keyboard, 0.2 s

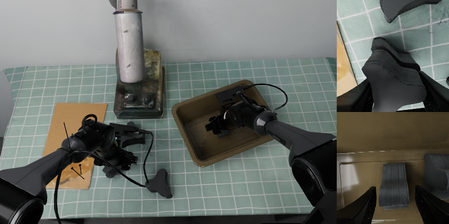R 156 807 362, -10 96 26, 94 1 35, 55. L -179 793 224, -1 100 -2, 99 1 -17, 56. Camera 853, -2 89 45, 100 3 0

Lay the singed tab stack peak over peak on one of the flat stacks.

R> d1 r1 x27 L> z37
